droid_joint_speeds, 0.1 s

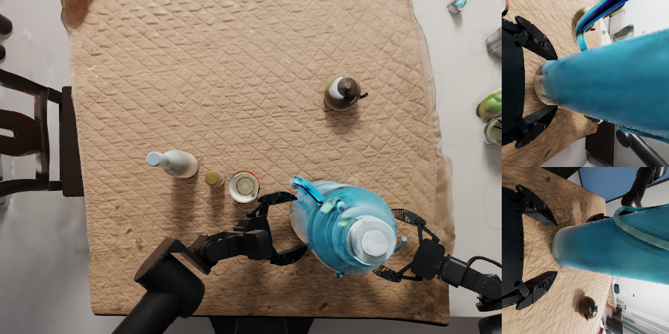R joints 36 -43 7 -77 -13 -40 45, 171 -250 54, 37 80 -47, 91 -42 0, 105. L joints 18 21 -36 -102 -16 4 -36, 196 -97 61, 17 -86 -48, -98 -20 0, 105. Camera 294 1 855, 4 3 -100, 0 -100 -3

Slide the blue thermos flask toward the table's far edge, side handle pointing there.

[0.00, 0.00, 0.00, 0.00, 0.00, 0.00, 0.00, 0.00, 0.03, 0.03, 0.01, -0.01, 0.01, -0.02, 0.00, 0.00]
